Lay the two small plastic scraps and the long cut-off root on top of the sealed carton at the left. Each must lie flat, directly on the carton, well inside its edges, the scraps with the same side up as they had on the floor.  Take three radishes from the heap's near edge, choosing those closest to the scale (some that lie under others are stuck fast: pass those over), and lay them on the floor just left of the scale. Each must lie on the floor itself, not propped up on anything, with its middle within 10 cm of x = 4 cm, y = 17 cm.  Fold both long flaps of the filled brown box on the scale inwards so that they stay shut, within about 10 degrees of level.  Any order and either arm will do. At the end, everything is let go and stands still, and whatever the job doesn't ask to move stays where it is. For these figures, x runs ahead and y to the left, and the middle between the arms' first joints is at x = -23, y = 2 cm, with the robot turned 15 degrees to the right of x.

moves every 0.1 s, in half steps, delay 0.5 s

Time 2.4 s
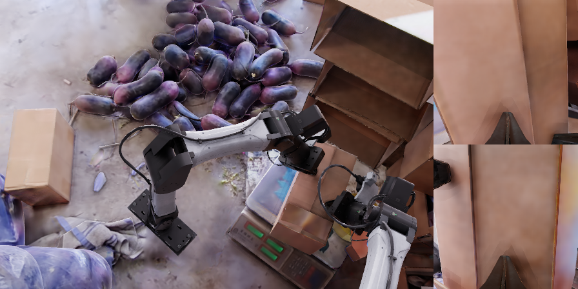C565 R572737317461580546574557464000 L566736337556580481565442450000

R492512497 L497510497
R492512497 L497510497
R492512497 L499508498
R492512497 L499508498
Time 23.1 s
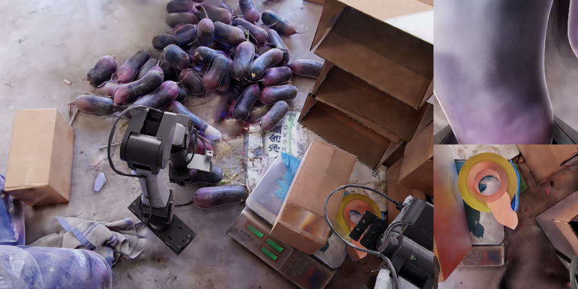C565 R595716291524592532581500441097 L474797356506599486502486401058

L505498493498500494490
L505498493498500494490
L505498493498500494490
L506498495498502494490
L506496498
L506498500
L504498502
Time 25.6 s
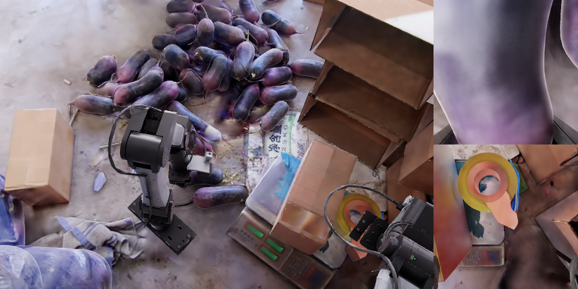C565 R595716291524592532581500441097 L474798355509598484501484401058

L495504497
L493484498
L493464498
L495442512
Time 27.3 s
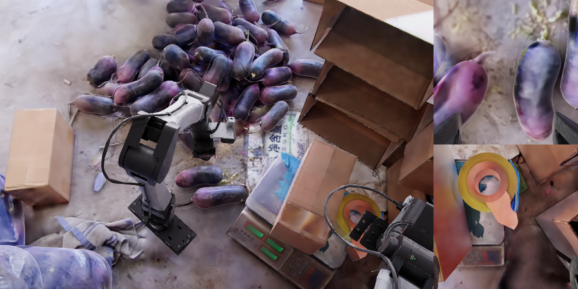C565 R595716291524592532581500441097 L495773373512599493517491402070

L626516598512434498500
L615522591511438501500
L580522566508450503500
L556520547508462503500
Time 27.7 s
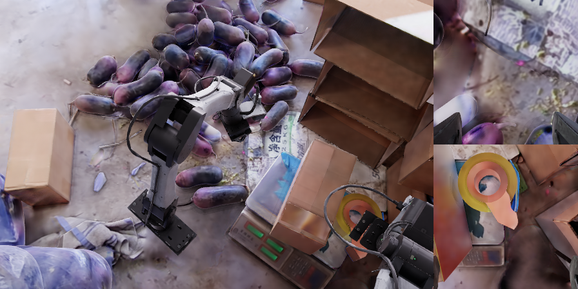C565 R595716291524592532581500441097 L520773388517598501544493411070

L525512526507474505500
L513506518507484505500
L505504509505490503500
L505506506505494503500
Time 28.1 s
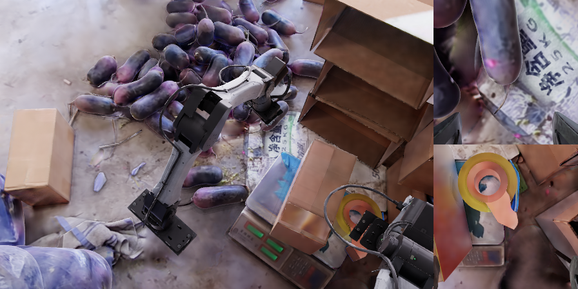C565 R595716291524592532581500441097 L542775403519598510567495426070

L505508506504496505500
L505508506505498506500
L507506505504500505500
L503504500
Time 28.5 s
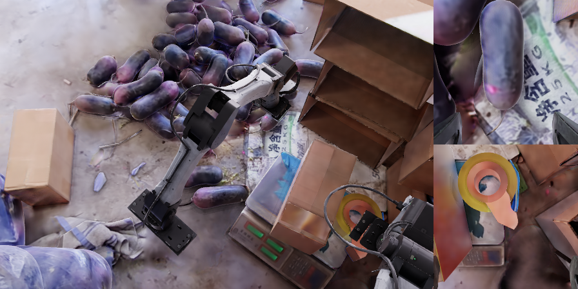C565 R595716291524592532581500441097 L546776407517598513576495435070

hold
hold
hold
hold
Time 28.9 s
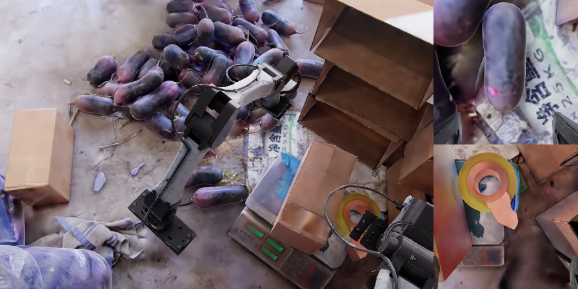C565 R595716291524592532581500441097 L546777408516598515577497436070

hold
hold
L503524503
L505546509
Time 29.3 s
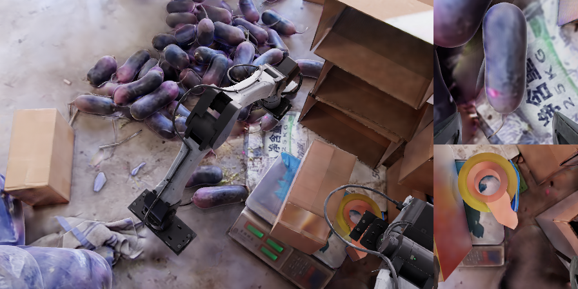C565 R595716291524592532581500441097 L547777408515598516577498436070

L508568512
L508576512
L508574512
L508570512
L510558515
L511546517
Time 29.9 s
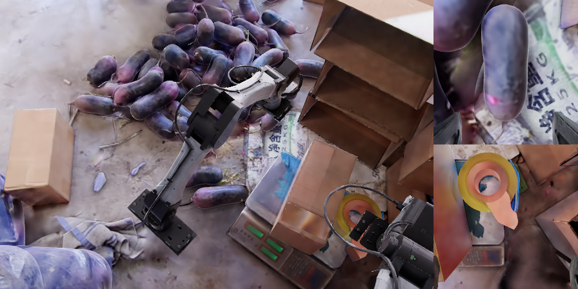C565 R595716291524592532581500441097 L547779409515598516577499436070

L513526518
L511512517
L509502513
L504498507
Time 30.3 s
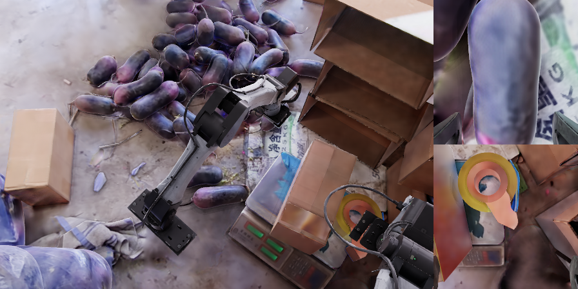C565 R595716291524592532581500441097 L549794410514598515577499436070

hold
hold
hold
hold
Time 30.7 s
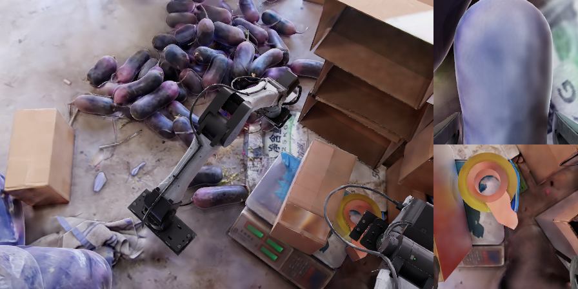C565 R595716291524592532581500441097 L551799412514598515577499436070

hold
L498502501502502499460
L498502501502502499460
L497502497500502500460
L499502496498502501460
L499502496498502501460
L497502497
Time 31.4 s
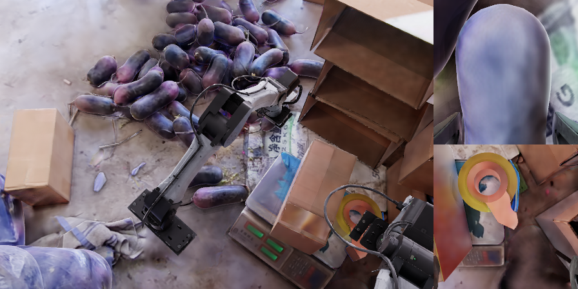C565 R595716291524592532581500441097 L551799413515598516577499436062

L497502497
L497480497
L497458497
L494426490499518498490
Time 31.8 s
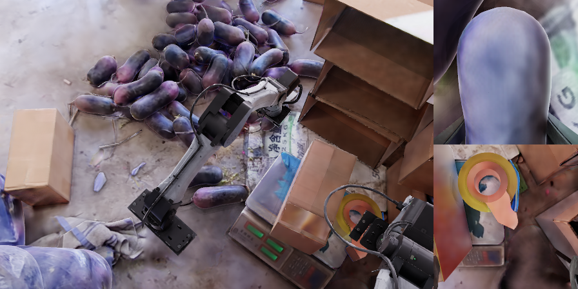C565 R595716291524592532581500441097 L551799413515597517577499436054

L493394485502536496490
L487354466503566492490
L482320457508590485490
L464334433510606481490
L448370411510614478490
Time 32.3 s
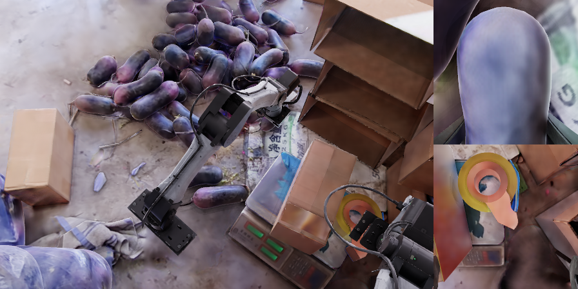C565 R595716291524592532581500441097 L550799412513598515576500435054

L432418387507620484490
L429450377504622486490
L430460375504622483490
L432460377504622480490
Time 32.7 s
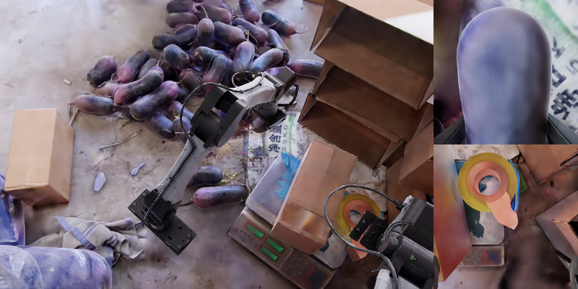C565 R595716291524592532581500441097 L545790404511599505557497418054

L446496399506596479490
L460538419506572479490
L481568450503544485490
L495574470499524490490
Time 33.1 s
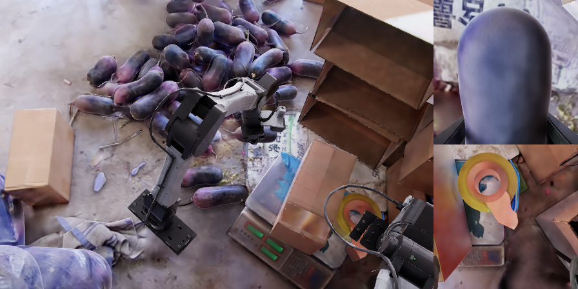C565 R595716291524592532581500441097 L529778383514599492496492400054

L511560491499512490490
L507552489495504494490
L505534488493502495490
L509522492495500494490
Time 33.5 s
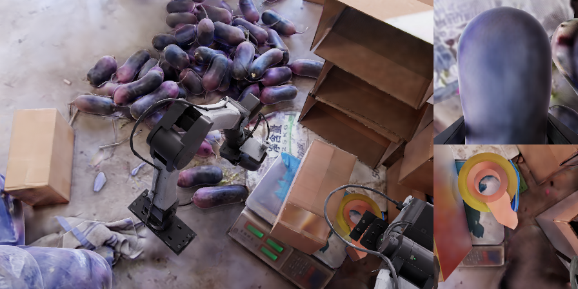C565 R595716291524592532581500441097 L518784367514598486452495413054

L510512494496500493490
L510508494496500493490
L510502494495500494490
L510496494495500494490
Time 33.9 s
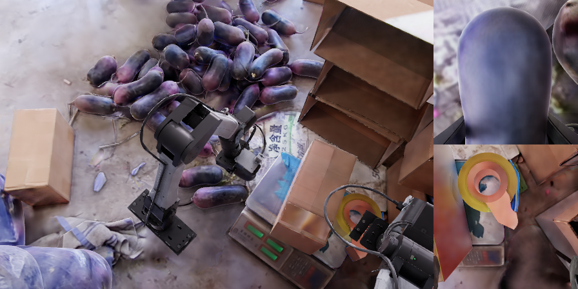C565 R595716291524592532581500441097 L517795365515598487445497416054

L513494494495500494490
L513492494496500493490
L513492497496500493490
L512492495496498493490
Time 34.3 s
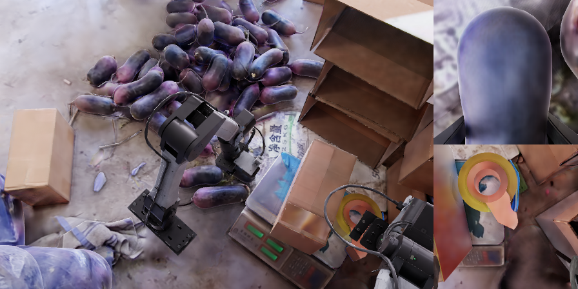C565 R595716291524592532581500441097 L517799365515598487445497417054

L510494499498500494490
L506494500
L504496502
L503496503
L501496504
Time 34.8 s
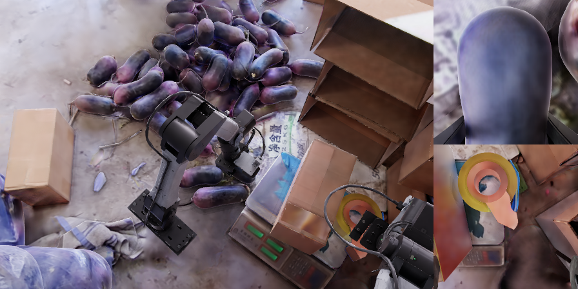C565 R595716291524592532581500441097 L517799365516598485445497417054

L501496504
L501496504
L503496503
L503496503
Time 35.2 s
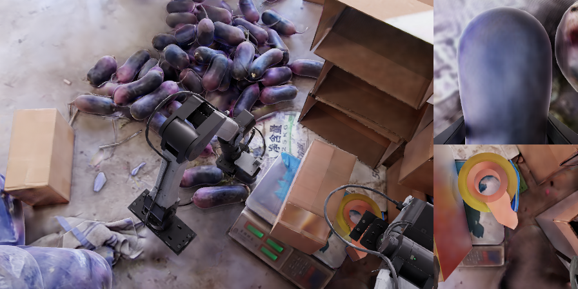C565 R595716291524592532581500441097 L518799364518597484445496417054

L501496504
L501496504
L501496504
L503496503
L503496503
L501496504
L501498504
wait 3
L500500503500500500514
L500500503500498500514
L501500502500500500512
hold
L497504497
L497504497
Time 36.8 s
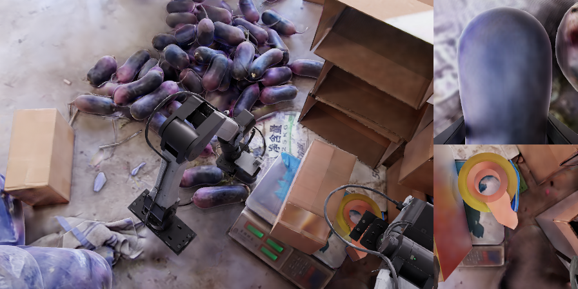C565 R595716291524592532581500441097 L518798364518597484445497417054

L496486498
L493466501
L494446505
L499434511
